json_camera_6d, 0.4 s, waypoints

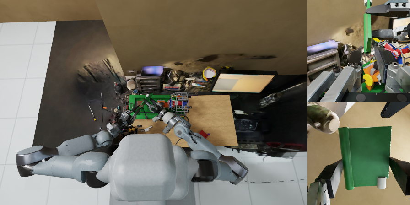R -42 -18 1078, -72 -62 31, -50 15 -86, 64. L -94 32 1080, 69 -65 32, 72 61 -32, 18. Camera 1460, -1 -29 -96
{"right": {"position": [-0.042, -0.018, 1.078], "rotation": [-0.488, 0.766, 0.418, -0.496, 0.150, -0.855], "gripper": 0.064}, "left": {"position": [-0.094, 0.032, 1.080], "rotation": [-0.014, -0.451, -0.892, 0.722, 0.612, -0.321], "gripper": 0.018}}

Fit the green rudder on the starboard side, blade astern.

{"right": {"position": [-0.043, -0.014, 1.094], "rotation": [-0.490, 0.764, 0.419, -0.496, 0.151, -0.855], "gripper": 0.050}, "left": {"position": [-0.094, 0.031, 1.080], "rotation": [-0.014, -0.453, -0.891, 0.723, 0.611, -0.322], "gripper": 0.018}}
